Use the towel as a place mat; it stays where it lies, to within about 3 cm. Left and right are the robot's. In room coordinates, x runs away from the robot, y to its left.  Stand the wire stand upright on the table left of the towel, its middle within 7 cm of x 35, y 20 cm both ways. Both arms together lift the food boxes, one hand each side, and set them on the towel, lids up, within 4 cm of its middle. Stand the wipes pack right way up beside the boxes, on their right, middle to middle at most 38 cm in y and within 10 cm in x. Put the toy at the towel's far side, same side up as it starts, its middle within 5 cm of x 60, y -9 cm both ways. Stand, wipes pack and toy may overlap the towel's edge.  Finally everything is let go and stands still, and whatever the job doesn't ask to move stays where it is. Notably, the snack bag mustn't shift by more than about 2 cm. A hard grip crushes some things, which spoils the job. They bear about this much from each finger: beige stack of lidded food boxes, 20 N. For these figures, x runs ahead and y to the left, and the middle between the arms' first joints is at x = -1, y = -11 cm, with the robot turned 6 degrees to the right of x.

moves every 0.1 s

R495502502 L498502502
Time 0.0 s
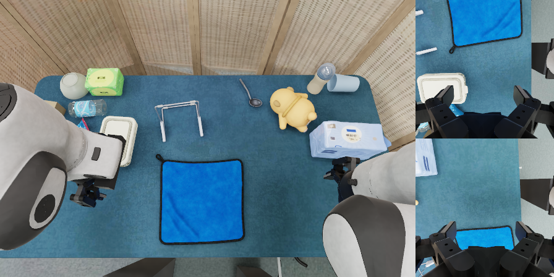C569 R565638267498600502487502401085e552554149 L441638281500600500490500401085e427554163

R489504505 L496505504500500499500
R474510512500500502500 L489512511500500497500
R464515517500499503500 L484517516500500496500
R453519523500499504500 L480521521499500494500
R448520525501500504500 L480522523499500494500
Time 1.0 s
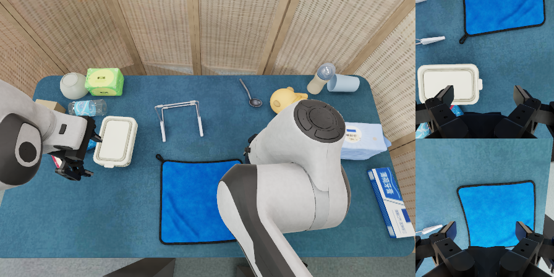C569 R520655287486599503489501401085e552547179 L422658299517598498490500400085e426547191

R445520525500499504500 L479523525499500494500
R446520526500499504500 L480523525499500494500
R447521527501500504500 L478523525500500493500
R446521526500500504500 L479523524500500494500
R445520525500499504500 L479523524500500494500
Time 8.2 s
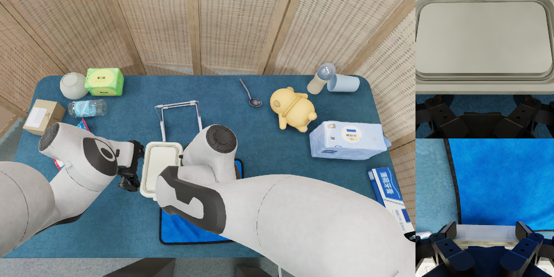C569 R479696294467594500498500400085e545559226 L451696296542591498496500400085e434550223

R541498471501499501500 L549500469500499500500
R540498471501498501500 L549500469
R540498472 L548500469500499500500
R537500474 L545502471
R534503475500499501500 L542505473500499499500
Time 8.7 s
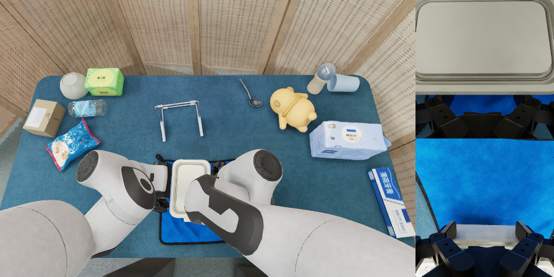C569 R502697280466594500500500400085e549552214 L474697281542591499499500400085e438548216

R523508482 L531510481
R515513488 L523514487
R504514496 L512516496
R500514499 L508514499
R497508501 L504508501
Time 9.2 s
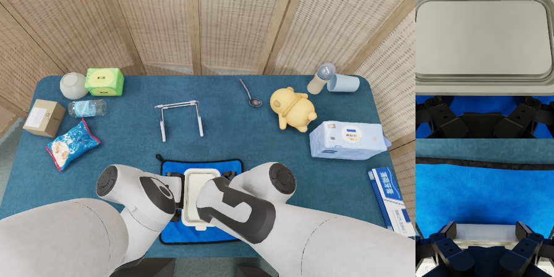C569 R508703275466594500501500400085e551553216 L480704276542591499499499400085e444550221

R497504501 L504504500
R500500501 L502500500
R503500500 L498500500
R510500500 L492500500
R516500499 L485499501
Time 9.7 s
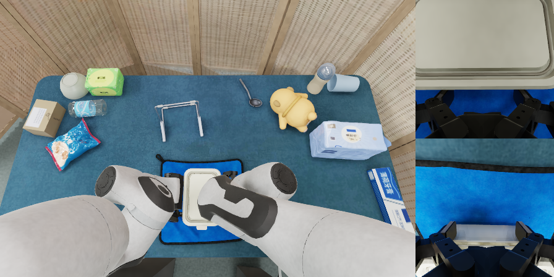C569 R510704276465594500501500400085e552553217 L478705276543590499499499400085e444551222

R514500499 L488499501
R506500498 L496499501
R500500497
R501500498
R502500498
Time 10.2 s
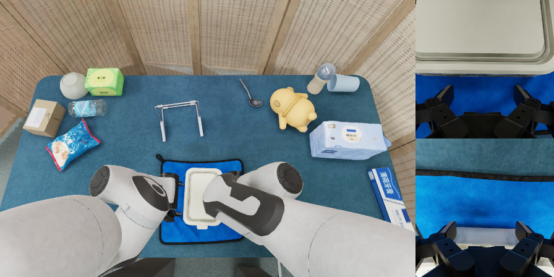C569 R512704276465594500501500400085e552553217 L477705276543590499499499400085e443550222

R502500499
hold
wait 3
R502495499 L497495500
R503491500 L495490500
R507478499 L489476499
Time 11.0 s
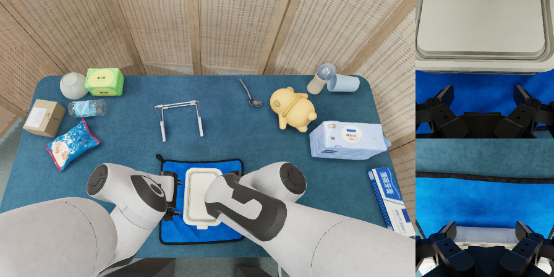C569 R513701276465594500501501400085e551551212 L475702277543590499499500400085e441549218

R510469499 L485467498
R513464499 L483461507499499501500
R513465499 L484461514499499503500
R509477499 L492466530499498506492
R507486499 L497471540498497508492
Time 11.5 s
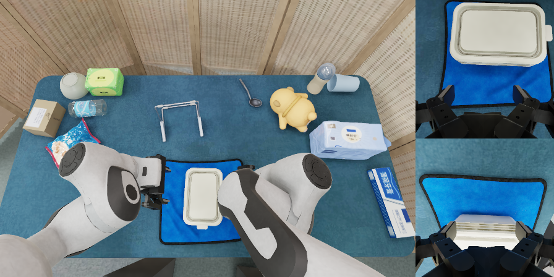C569 R519686276465594501501501400085e545547193 L469683286538593501502500400080e433546202

R502496498 L503478551498497510487
L504480555498497510493
L504480556498497510488
L503479555498497510493
L503479556498496511488
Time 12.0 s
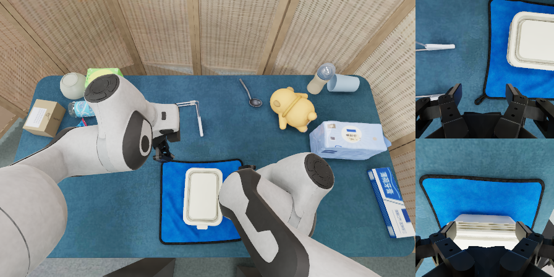C569 R519685276465594500501500400085e545547191 L471672315521598501508499400062e437548216

L504480556499496511493
L504479556499497511488
L504479556498496510493
L503481549498496509489
L502484543498497508493
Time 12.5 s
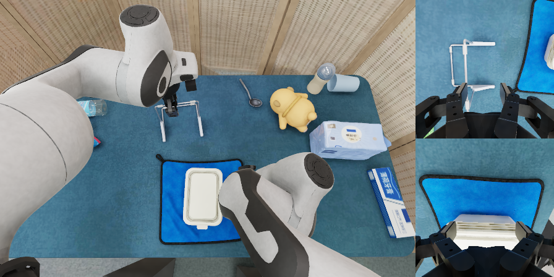C569 R519685276465594500501500400085e545547191 L473663343504600500515500401045e440555234

L501489527499499506495
L500492517499499504500
L499497506
L498499501
hold
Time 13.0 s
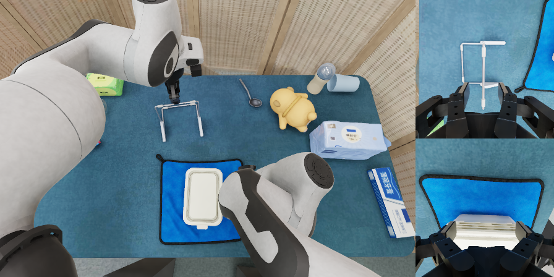C569 R519685276465594500501500400085e545547191 L473660349500600499517499401042e442558240

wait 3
L499503499
L499507500
L499519501500501499495
L500527502501501499495
L500532502501500499491
L500529502501500500495
